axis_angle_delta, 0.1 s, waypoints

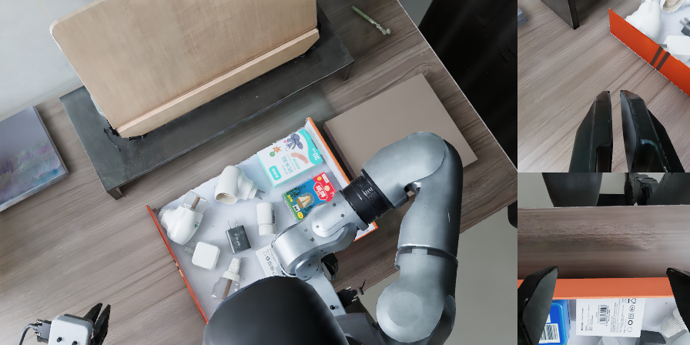R 98 -69 71, -28 2 -96, 2 100 1, 80. L 204 210 114, 60 -56 -58, -68 -74 2, 7. Camera 90 13 975, 22 -11 -97, -46 -89 0

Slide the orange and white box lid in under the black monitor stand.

right position: -0.2 0.1 -0.2; rotation: -0.49 0.79 0.37 2.4; gripper: 8.2
left position: 0.0 0.0 0.0; rotation: 0.85 0.37 0.38 0.4; gripper: 0.7
